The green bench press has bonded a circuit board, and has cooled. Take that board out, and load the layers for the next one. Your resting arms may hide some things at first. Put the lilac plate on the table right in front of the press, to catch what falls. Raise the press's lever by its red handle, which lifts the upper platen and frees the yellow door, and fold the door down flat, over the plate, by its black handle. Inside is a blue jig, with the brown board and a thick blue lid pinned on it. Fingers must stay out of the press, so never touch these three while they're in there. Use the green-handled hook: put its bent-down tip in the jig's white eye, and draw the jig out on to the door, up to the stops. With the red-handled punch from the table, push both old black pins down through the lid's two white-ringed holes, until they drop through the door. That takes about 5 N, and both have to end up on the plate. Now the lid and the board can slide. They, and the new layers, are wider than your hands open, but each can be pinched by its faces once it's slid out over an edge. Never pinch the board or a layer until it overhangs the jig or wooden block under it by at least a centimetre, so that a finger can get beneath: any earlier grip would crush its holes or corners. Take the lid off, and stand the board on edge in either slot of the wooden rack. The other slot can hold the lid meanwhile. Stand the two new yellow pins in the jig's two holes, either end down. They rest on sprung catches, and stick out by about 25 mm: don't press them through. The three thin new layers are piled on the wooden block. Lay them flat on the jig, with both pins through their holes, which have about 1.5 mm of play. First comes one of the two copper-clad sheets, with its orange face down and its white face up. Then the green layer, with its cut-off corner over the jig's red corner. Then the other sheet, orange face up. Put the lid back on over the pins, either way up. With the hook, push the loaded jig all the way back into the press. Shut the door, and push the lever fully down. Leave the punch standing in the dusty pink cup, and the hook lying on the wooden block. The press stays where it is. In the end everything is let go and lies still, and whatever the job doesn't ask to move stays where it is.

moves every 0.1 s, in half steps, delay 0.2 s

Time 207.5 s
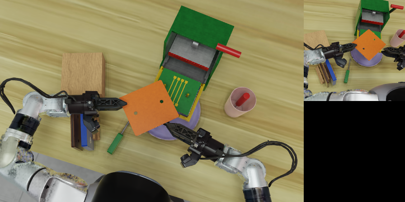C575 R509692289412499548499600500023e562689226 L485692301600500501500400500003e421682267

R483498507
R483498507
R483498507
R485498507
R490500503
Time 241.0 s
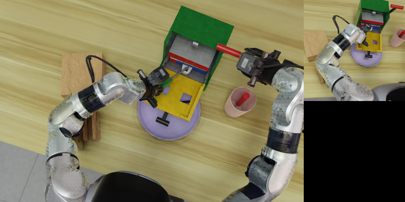C575 R554675327465569564467554423033e560662257 L507721322546583532439503579017e449681290

L504490513508498498490
L504488511508498498490
L503488510508496498490
L501484504506496498490
L500478500506498498490
L500466500
L503456501
L504466501
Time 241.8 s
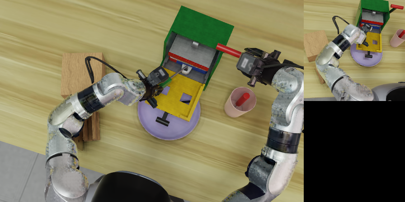C575 R554675327465569564467554423033e560662257 L506719322545582535438501578017e449681290

L506478500
L499486496
L494484494
L480480481
L468478470503502497490
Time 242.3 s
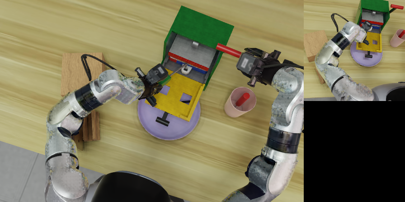C575 R554675327465569564467554423033e560662257 L506715322545582535437501578017e448680290

L451486469508500498490
L442492474511502495490
L447494483511500495490
L449492497513500496490
L443494505513498496490
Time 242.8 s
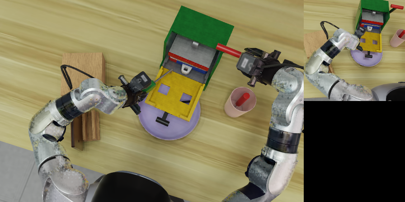C575 R554675327465569564467554423033e560662257 L493716317544581538436499577017e437681285

L443496511511496496490
L444494515511496496490
L439492521511494496490
L443494520510494497490
L444492523509494495490
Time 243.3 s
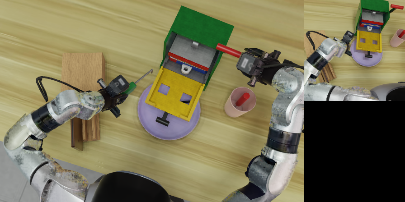C575 R554675327465569564467554423033e560662257 L479717317543579543433497574017e425679276

L439492527509494495490
L428496531510490497490
L428492533509490495490
L427492533508490493490
L427490533508490493490
